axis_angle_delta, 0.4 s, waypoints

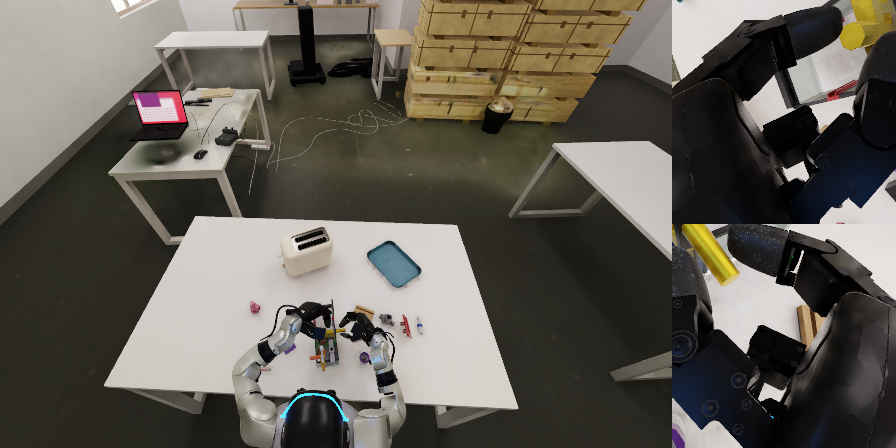R 308 -61 90, -16 87 -46, 99 15 -5, 22, tips 5 70 130, 4 100 126, -40 44 61. L 302 5 114, -31 -43 -85, -82 58 1, 22, tips -2 -71 130, -2 -98 132, -41 -42 56. Camera -64 -54 1088, 67 3 -74, 4 -100 0

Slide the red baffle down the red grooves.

right position: 0.5 -3.9 2.1; rotation: -0.16 -0.24 -0.96 10.5; gripper: 2.8; thumb: 0.0 0.0 0.0; index: 0.0 -0.1 0.0
left position: 1.1 1.5 4.1; rotation: 0.49 -0.86 0.13 0.3; gripper: 2.9; thumb: 0.0 -0.1 0.0; index: 0.0 0.1 0.0
